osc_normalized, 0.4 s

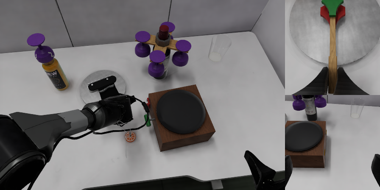R 117 -285 244, 89 14 -44, 15 -99 -1, 98. L 364 72 54, 49 17 -85, 34 -94 0, 11. Camera 17 1 694, 51 -5 -86, -10 -99 0

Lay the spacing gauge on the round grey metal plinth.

[0.000, 0.000, 0.000, 0.000, 0.000, 0.000, -1.00, 0.003, -0.027, -0.014, 0.007, -0.025, 0.025, 1.00]
